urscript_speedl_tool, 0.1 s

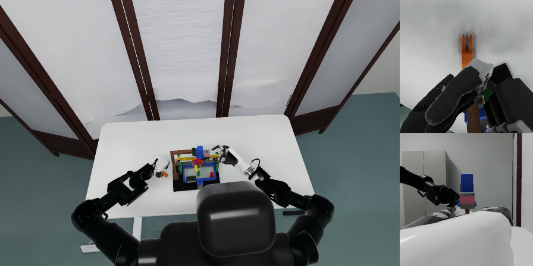R 54 947 539, -95 -30 -9, -10 2 100, 42, tips -18 135 187, -13 186 188, -25 143 149, -46 148 144, -68 151 138. L -196 1138 542, 25 96 -11, 44 -1 90, 35, tips 44 115 189, 44 187 194, 49 130 149, 69 134 140, 89 138 129. Camera 1182, -1 82 57, 100 1 0

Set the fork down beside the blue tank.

speedl(in_tool([0.000, 0.000, 0.000, 0.00, 0.00, 0.00]), a=5) # right
rq_move(126) # right
set_thumb([0.000, 0.000, 0.000]) # right
set_index([0.000, 0.000, 0.000]) # right
set_middle([0.000, 0.000, 0.000]) # right
set_ring([0.000, 0.000, 0.000]) # right
set_little([0.000, 0.000, 0.000]) # right
speedl(in_tool([0.000, 0.000, 0.000, 0.00, 0.00, 0.00]), a=5) # left
rq_move(149) # left
set_thumb([0.000, 0.000, 0.000]) # left
set_index([0.000, 0.000, 0.000]) # left
set_middle([0.000, 0.000, 0.000]) # left
set_ring([0.000, 0.000, 0.000]) # left
set_little([0.000, 0.000, 0.000]) # left
